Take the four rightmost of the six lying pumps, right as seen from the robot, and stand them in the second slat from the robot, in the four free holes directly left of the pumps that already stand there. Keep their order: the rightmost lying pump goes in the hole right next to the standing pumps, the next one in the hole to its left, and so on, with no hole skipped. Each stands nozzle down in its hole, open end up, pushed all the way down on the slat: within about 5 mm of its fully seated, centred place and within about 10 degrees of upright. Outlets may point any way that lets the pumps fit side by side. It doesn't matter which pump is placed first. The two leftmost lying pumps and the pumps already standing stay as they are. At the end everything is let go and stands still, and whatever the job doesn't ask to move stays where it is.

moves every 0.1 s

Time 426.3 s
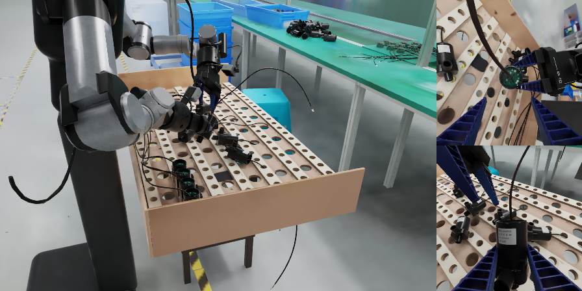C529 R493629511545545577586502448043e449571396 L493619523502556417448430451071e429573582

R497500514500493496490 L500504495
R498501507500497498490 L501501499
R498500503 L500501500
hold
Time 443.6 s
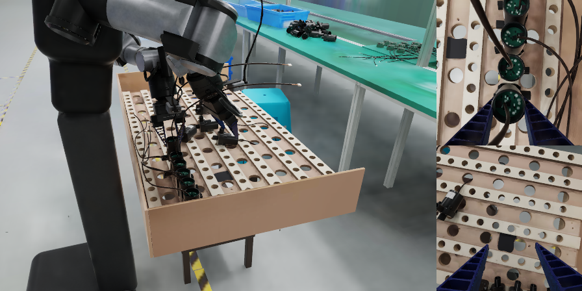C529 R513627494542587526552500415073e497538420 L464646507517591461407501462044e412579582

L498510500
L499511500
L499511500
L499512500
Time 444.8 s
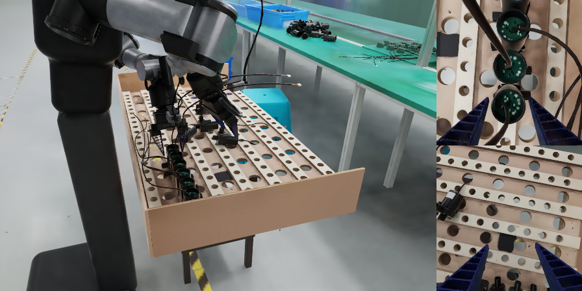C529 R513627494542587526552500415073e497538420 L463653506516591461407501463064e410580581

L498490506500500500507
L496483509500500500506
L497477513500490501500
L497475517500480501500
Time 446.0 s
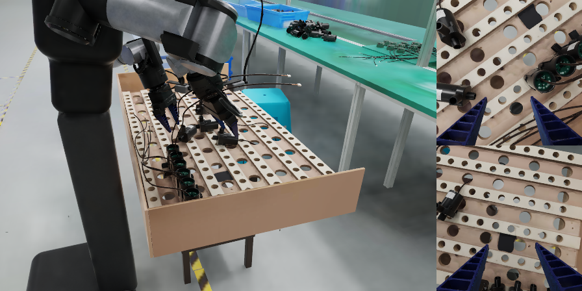C529 R513627494543587526552500415073e497538419 L464639528538592487475497403070e390584575

L502499522500472502500
L502500521499472502500
L503501522500471501500
L501503522500472502500
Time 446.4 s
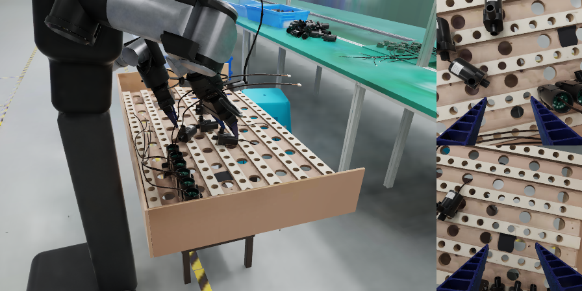C529 R513627494543587526552500415073e497538419 L465639536539592501513496401070e387586567

L501504521499472502500
L502505522499471502500
L502506522500472502500
L502507522500472502500
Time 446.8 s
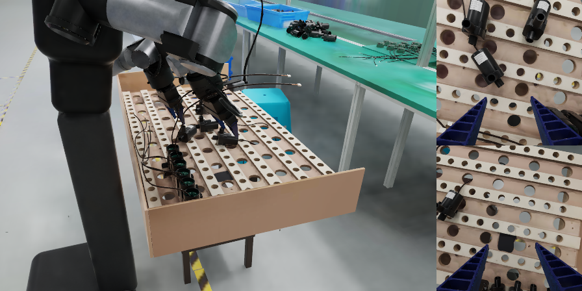C529 R513627494543587526552500415073e497538419 L467641546532593517557496418070e389589557

L502509520499472502500
L503509520500472502500e518503493
L502510518500475502500e519502500
L503511516500478502500
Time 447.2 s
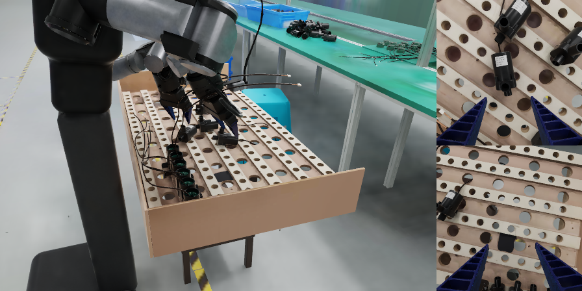C529 R513627494543587526552500415073e497538419 L468645553521594527584497446070e394590553

L502511511500485501500
L501510507500491501500e508500509
L500506504500496501500e505499511
L500502503
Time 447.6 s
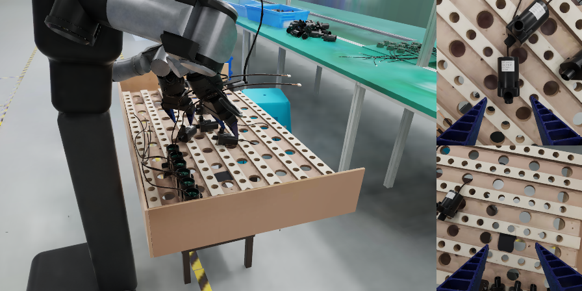C529 R513627494543587526552500415073e497538419 L468648555517594529590498456070e397591554

hold
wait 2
L501507503
L502515505
L503525510
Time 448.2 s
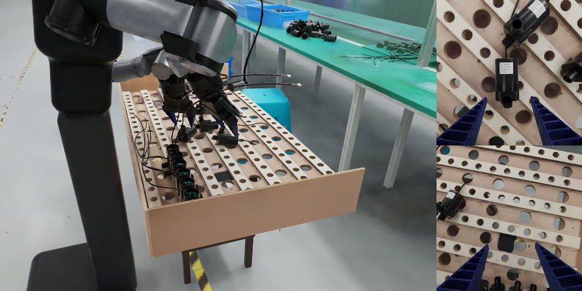C529 R513627494543587526552500415073e497538419 L470652556517594529589497455070e397590555

L503532512e504497519
L501528511e506497522
L503520509
L502512504
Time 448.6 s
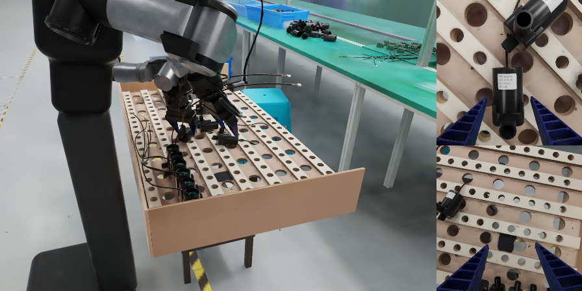C529 R513627494543587526552500415073e497538419 L471662560517594529589498455070e399590560

L500507503
L501503502500500500460e504497512
L501501502500500500460e505497514
L501499502500500500460
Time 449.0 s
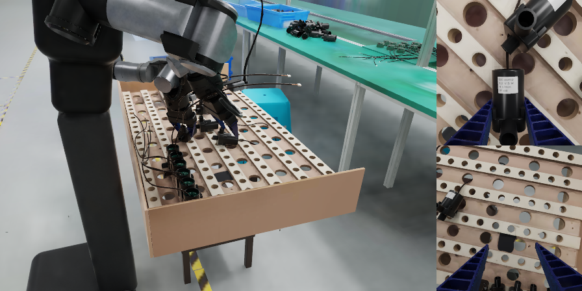C529 R513627494543587526552500415073e497537419 L471664560517594529589498455046e400589563

L500499500500500500460
R497499503501499501500 L500491500500502499460
R495498507502497503500 L501483499501503498460
R492496512505494506500 L502478497503512493490
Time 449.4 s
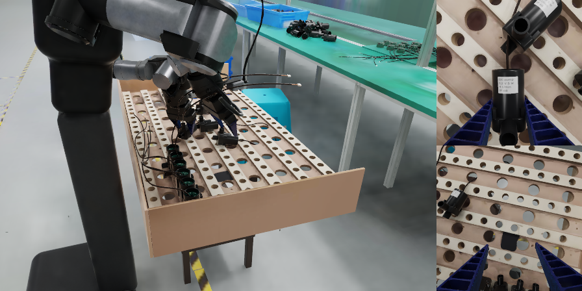C529 R511627496538587530555504417073e497536419 L472659560521593529587496450046e398588565

R491494514507493509500 L503475494504520489490
R491493514507492510500 L502476492504523488490
R491492516508491510500 L505476489504524487490
R491493516508492510500 L504477487505524487490
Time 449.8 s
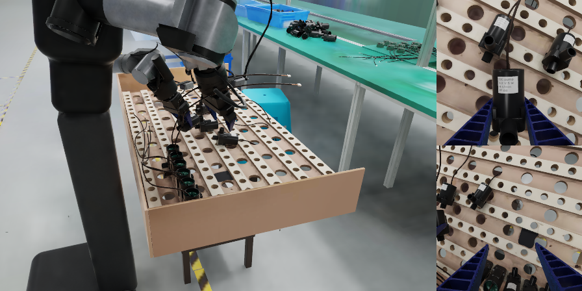C529 R506624503520588544563522426073e496532415 L474649557547585523563486424046e387583575

R491494515508492510500 L505478485505525487490
R491494515508491510500 L505480483504525487490
R491496514507492511500 L506481483505524487490
R492496514507492511500 L506483481505524487490
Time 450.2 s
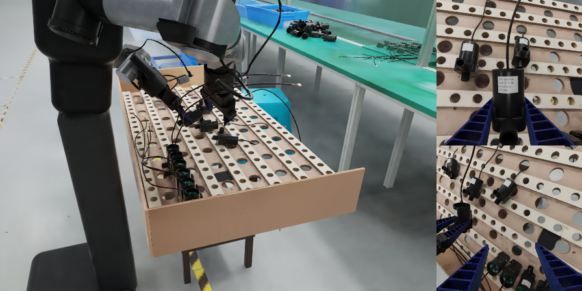C529 R501621510499583555568541439073e497530415 L477641550569572507528483406046e380575585

R491496515508492510500e499512503 L506484480504524487490
R490496516508492510500e498520503 L506485481505524488490
R488497517507492511500 L508487481506524488490
R489498517507492511500 L510488481505524487490
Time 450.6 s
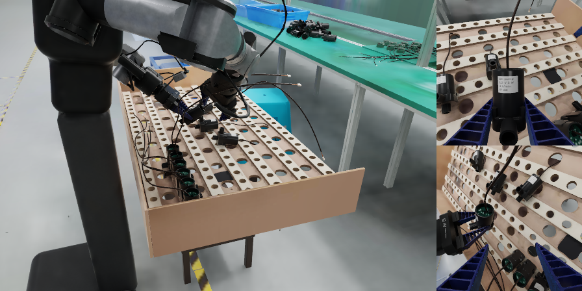C529 R497619517479575563568557454073e496536418 L480634541580557484489488401046e379568592

R489498517508492512500 L510489480505525487490
R490500515507493511500 L510493483505522488490
R492502514506494509500 L510495485505518490490e507500503
R493503511504497506500 L510498490503512493490
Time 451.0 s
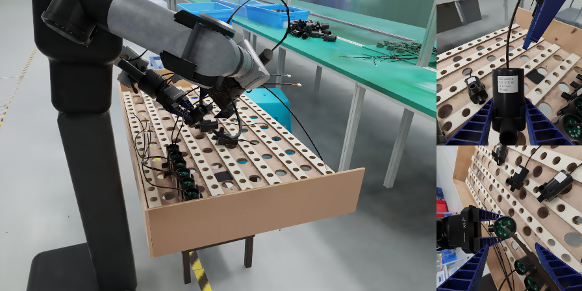C529 R493619523463564567563570468073e495545423 L484631533581546463459498409046e381566596

R495504508502499504500 L511498492501507496490
R496502504 L507500497501503498490
R497501502 L503499498
R498500501
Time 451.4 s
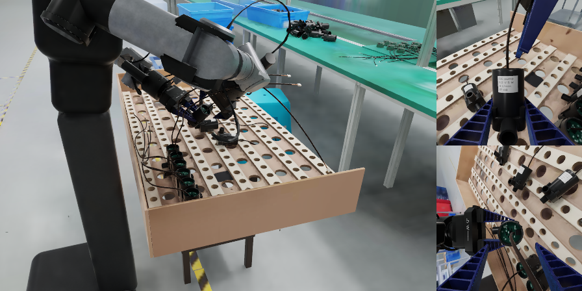C529 R492619524461563567562572469073e495547426 L486631532580544459455500411046e384567596

R498500501
R497501501
R497500501
R498500500
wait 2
R496506506
R492511512
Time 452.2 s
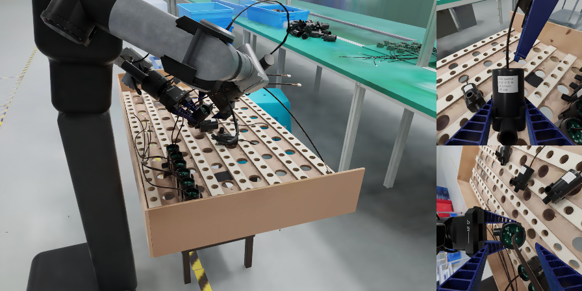C529 R491620526461562568562573469073e495548426 L486631532580544459455500411046e384567596

R490517515499500499500
R491519515
R493513510
R498508505
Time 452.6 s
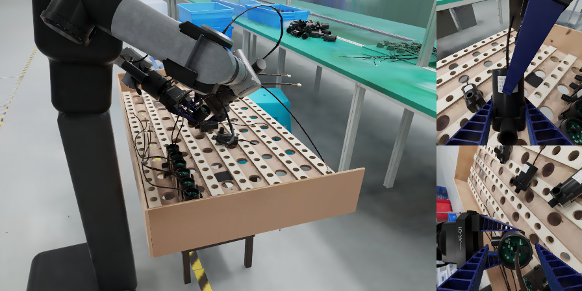C529 R487625532461563567562572470073e494552432 L486631531580544459455500411046e384567596

R500505501499501499460
R500503499499500500460
R500501498499500500460
R500500499500500500460
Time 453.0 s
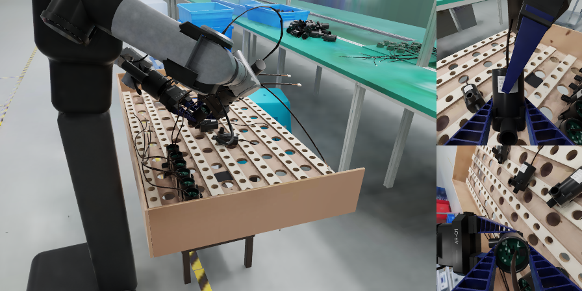C529 R488627532462563567562571468043e494552432 L486631531580544459455500411046e384567596

R500500499500500500460
R500500499500500500460
L499500501500500500530
L499500501500500500530
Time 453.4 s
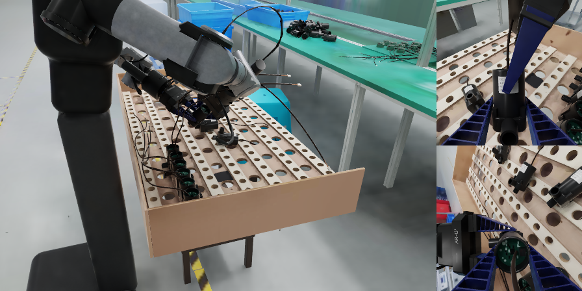C529 R487626532462563567562572469043e494552432 L486631531580544459455500411059e383567596

L492497504500500500524
L484494506500500501506
L470486514
L459478520
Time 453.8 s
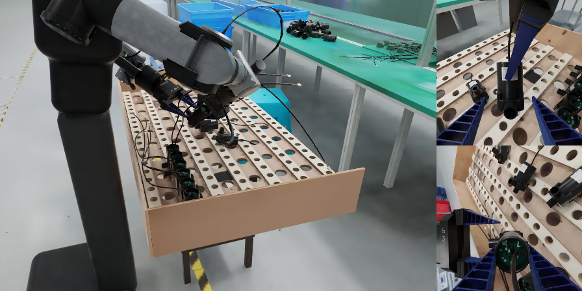C529 R488626532462563567562572469043e495551432 L478626536580544459455500411074e377560599

R497496499500497497490 L467487533501495508500
R495492498499495495490 L480497544501490515500
R487492501499490488490 L499504546502490517500
R480494502500485482490 L510511545503490518500
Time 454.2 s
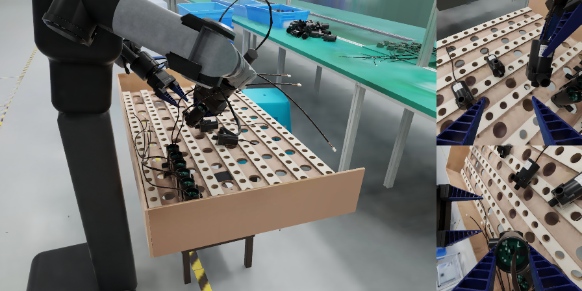C529 R484625531463569562574562475043e496547433 L472627555573562471469493405074e380543608

R472496502500482481490 L522514541503490518500
R472499503499482480490 L527517538503490518500
R471501503498481480490e505487520 L536518531504490518500
R470503504499480480490e503492524 L542520523504490518500
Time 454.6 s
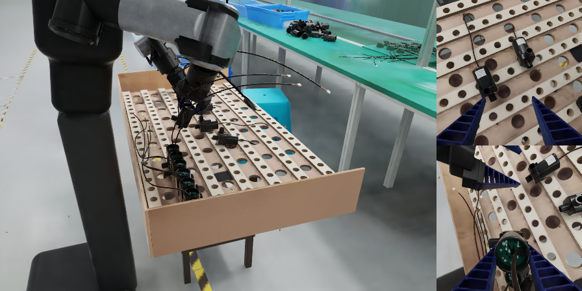C529 R473626532471581551593536495043e499540439 L483635568555582485487490401074e403540612

R472506505499481481490 L547516502503490517500
R473508504499481480490 L546515490503489518500e566530476
R474512503499481480490 L541512474503490518500e566531465
R474515503499481481490 L536510468503488518500
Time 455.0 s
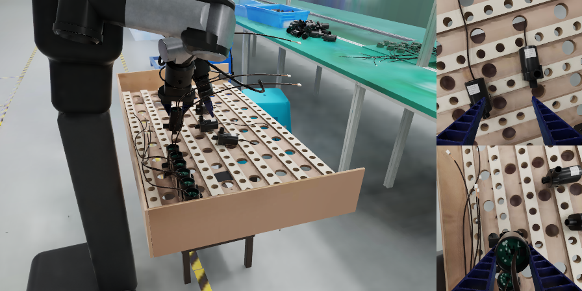C529 R463630534484589543597508521043e499540451 L500642561531595496505494400074e430550601

R475527504499487487490 L528509465502490515500
R476538504500494494490 L521511469502491513500
R486534500e486531505 L511513482502494509500
R495523499e490523499 L507511491501497504500
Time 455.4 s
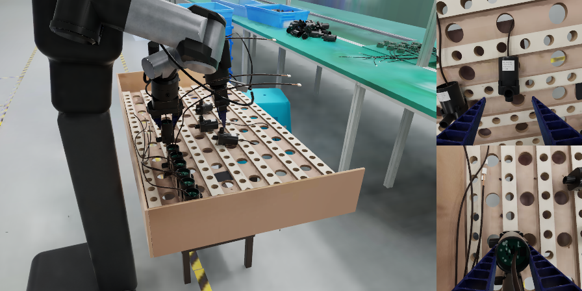C529 R456643534488591541595499530043e494549458 L507646550516599500516498401074e447555585

R500513502 L501508500
R499507503 L499503499
R500503502
hold
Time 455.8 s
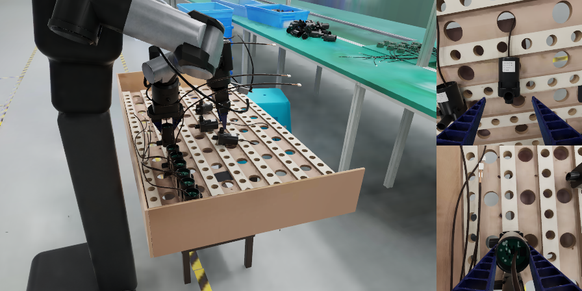C529 R456646535488590541596499530043e493552458 L507647550515599501517498401074e448556582

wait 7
R499504501 L501508500
R498508502 L502516500
R498511500 L503527500499501500500
R499511499 L504534501
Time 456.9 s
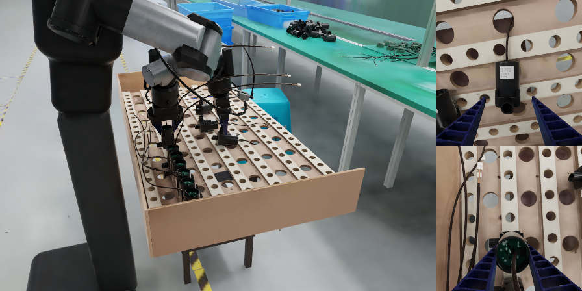C529 R455649535488590541595499530043e491554458 L509655549516599499516497401074e448558579

R500512499 L502530502
R500513499e493513496 L502522501500500500500
R500511499e494513495 L502513501
R499508500 L500508501
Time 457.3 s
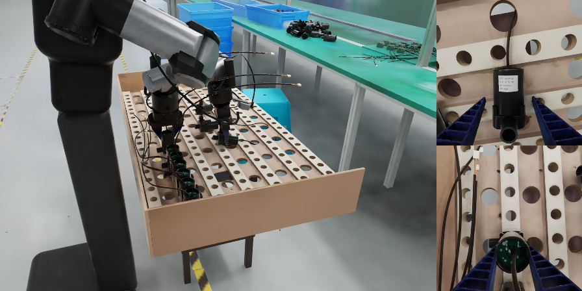C529 R455654535488590541595499530043e489558458 L510663550516599499516497401074e449562575

R500504501 L501503500500500500460
L500502500500501500460
R500501500500500500521 L500501500500501500460
R500500500500500500521 L499501500500500501460
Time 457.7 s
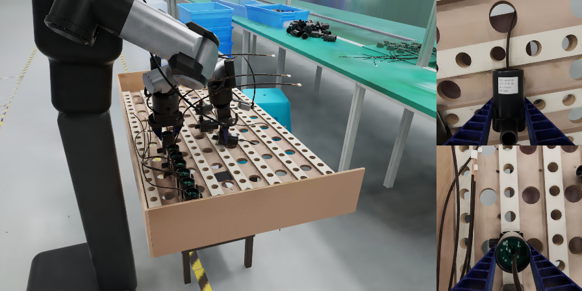C529 R455654535488590541595499530053e489558457 L510664550516599499515496401046e448562575

R500499499500500500517 L499492500500500500460
R500498498e499504495 L498483500500501499460
R502490494500500500507e503500491 L497470502499506490490
R503483492500501500507 L495461502498510482490
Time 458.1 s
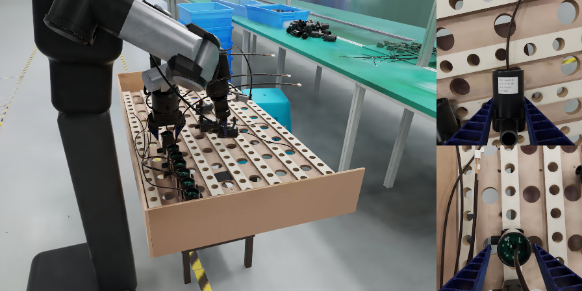C529 R455652534488590541595499530067e490558454 L509655552526597498510495401046e443559584

R510473485500506507500 L482463500497513480490e450494550
R515466478501511513500 L475466495497514479490e443496543
R527469475502515515500 L470472490496513479490
R527474475502516518500 L468475483496513479490
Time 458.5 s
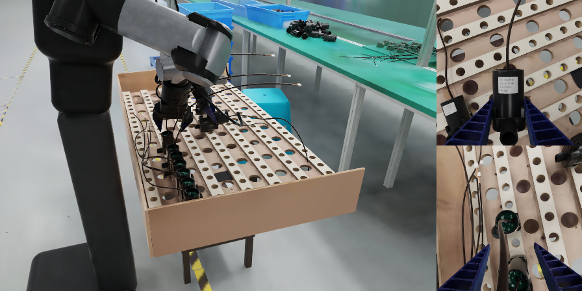C529 R461640524477586545597519513069e496550439 L500641551554583487488492401046e421557602

R534477476501517519500 L468480474496513479490
R536478478501517519500e499486455 L471483469496513479490
R543478481501518517500e494493459 L476486464496513480490
R541479483501519518500 L481488464497512480490
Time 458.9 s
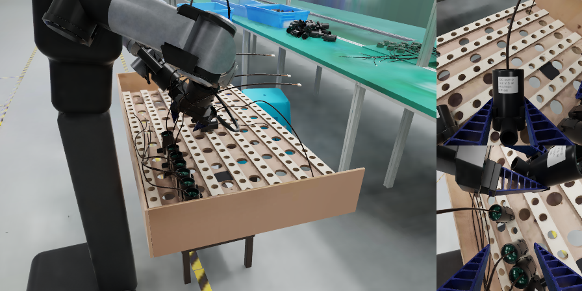C529 R475630515465577554588546491069e496544422 L490634538573561470466495406046e399561603

R543478490501519518500 L489489464497510482490
R544477494501518518500 L493493469497508485490
R539478504501516516500 L501496479498505490490e478519478
R534481511501515514500 L503501487499502495490e490514484
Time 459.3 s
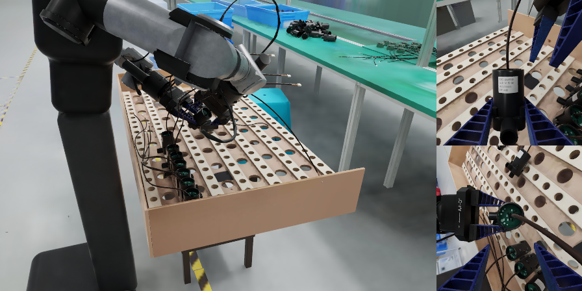C529 R490621514461566564569567473069e494545418 L487631526579545460455500411046e387569595

R518490515501509509500 L505499495
R508499513500505505500
R501499508500502503500
R502498503
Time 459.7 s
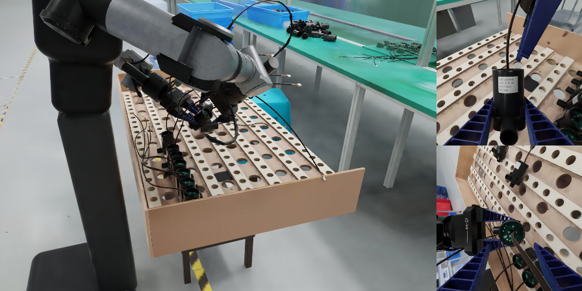C529 R493620518461563567562572469069e494546421 L488631525580544459455500411046e387570593

R502498501
R502498501
R501498501
R501498501
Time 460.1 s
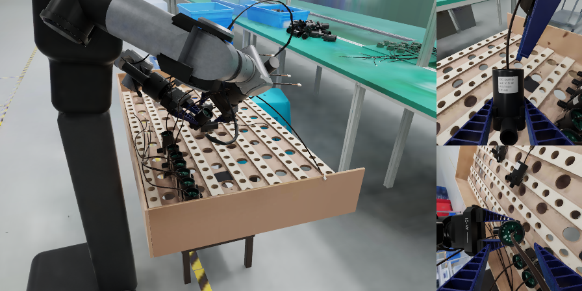C529 R494620518461563567562572469069e494547422 L488631525580544459455500411046e387570593

hold
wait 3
R497506506500499499500
R493512511
R490517514500500499500
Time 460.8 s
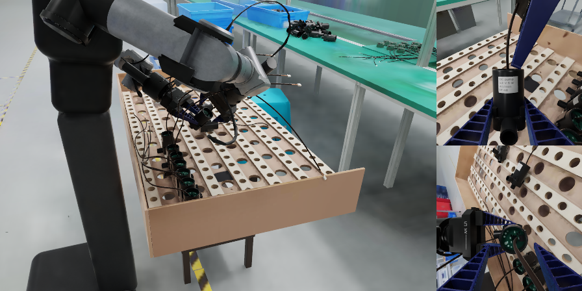C529 R492622522461563567563572470069e494548424 L488631525580544459455500411046e387570593

R490519515499500498500
R491515510
R495508505
R499504501500500500460
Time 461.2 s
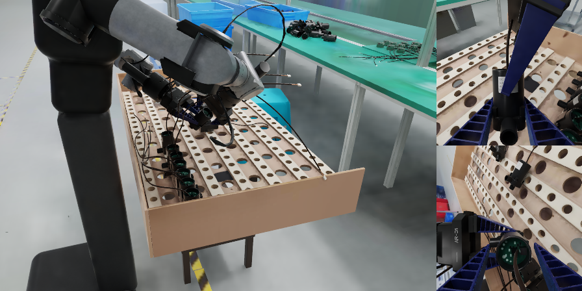C529 R490626526462564567564571469069e494551428 L488631525580544459455500411046e387570593

R499502500500500500460
R499502499500500500460
R498501499500500501460
R498501499500500501460
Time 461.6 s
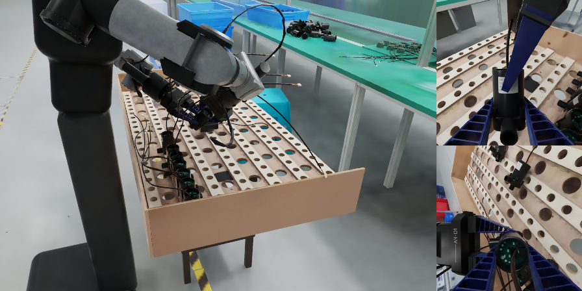C529 R490627526462564567564571470043e494551428 L488631525580544459455500411046e387570593

R498501499500500501460
R498501499 L500500501500500500530
R498501499 L500500501500500500530
L493497504500500500525
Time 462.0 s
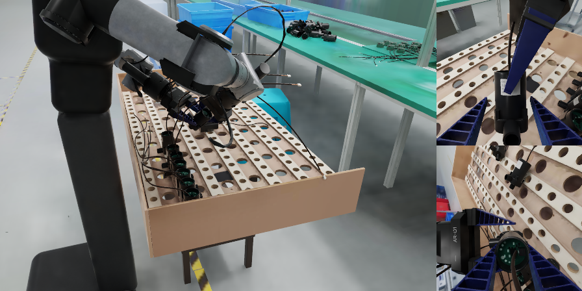C529 R489627526461563567563571469043e494551428 L488631525580544459455500411068e387570593

L485493507500500501506
R499496498500498497490 L469485514
R497492496499495494490 L458478520
R489491496499490488490 L460482532
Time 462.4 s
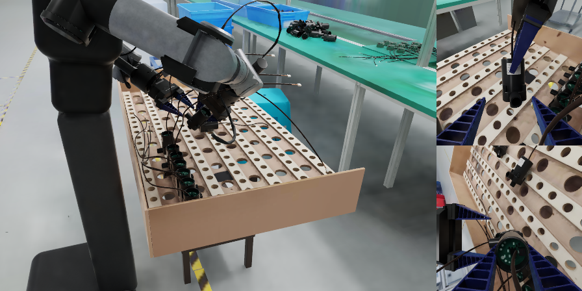C529 R488625524462567564569566472043e495548427 L475624533580544459454500411074e374560597

R481493497499485483490 L468486543
R474496496499482481490 L489500546
R474498497499482480490e506484505 L507512543
R473502497499482480490e505488509 L513512532
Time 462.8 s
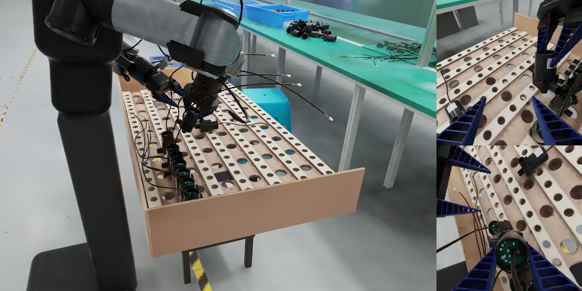C529 R479625523469578554590543490043e498541428 L472624550580544459454500411074e366552598

R472503499499482481490 L511508519
R472505499499481481490 L505504507
R474508498499481480490 L501502502
R475513498499481481490
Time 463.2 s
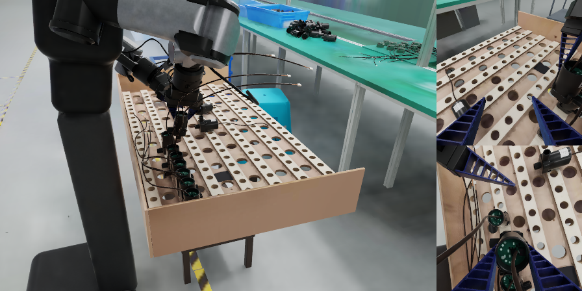C529 R469629522480587545598514515043e499540436 L475625553580544459455500411074e367553598

R475515499499481481490
R478527499499488487490
R477537499499494495490
R487533496e487530502
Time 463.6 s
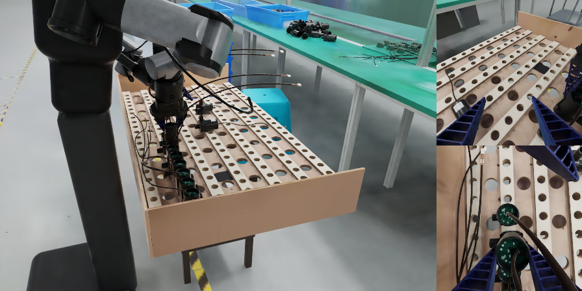C529 R460641522488591541595500530043e497548445 L475625553580544459455500411074e367553598

R495522498e491521497
R501512501
R501507502
R501503501
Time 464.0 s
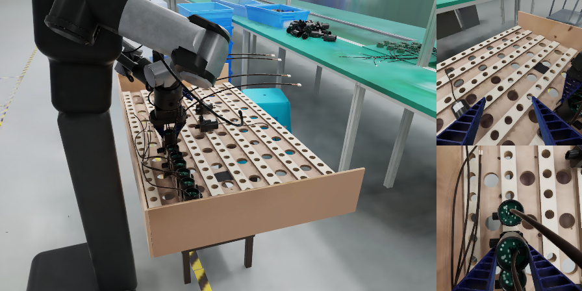C529 R459646522488591540595500530043e494553444 L474625553580544459455500411074e367553598

hold
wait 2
R500504502
R499508503
R499510502
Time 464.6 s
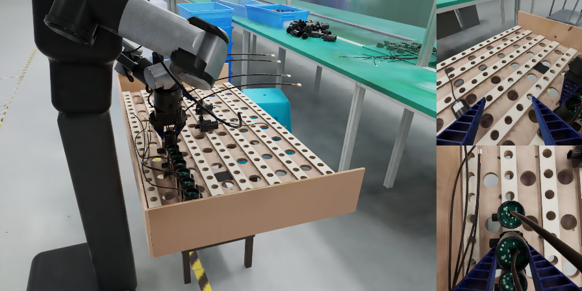C529 R459648523488591540595500530043e494554445 L474625553580544459455500411074e367553598

R500510500
R501511500
R501512500
R501510500
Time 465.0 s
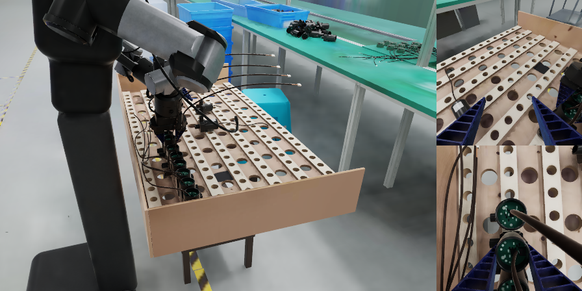C529 R459652523488591540595500530043e492556445 L474625553580544459455500411074e367553598

R501508499
R500504500
R500502500
R500501500500500500521
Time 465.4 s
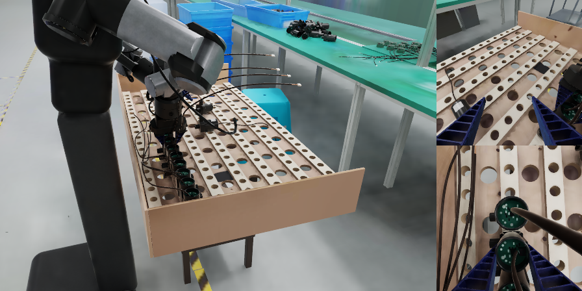C529 R459654523488591540595500530044e492557445 L474625553580544459455500411074e367553598

R501500500500500500521e498504496
R501499500500500500517e498504496
R502497499
R503488494
